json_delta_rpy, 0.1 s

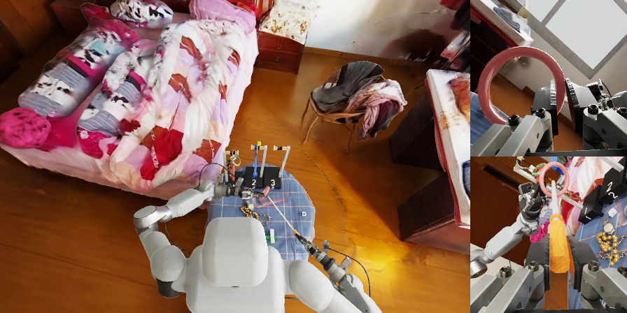R 219 -289 231, 71 70 -5, 32 -38 -86, 18. L 411 -130 265, -16 -99 6, -68 15 71, 10. Camera -100 -13 1442, 53 2 -84, 2 -100 -1

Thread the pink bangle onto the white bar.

{"right": {"grip": 0.00}, "left": {"position": {"x": -11.2, "y": -8.3, "z": -0.8}, "grip": 0.00}}
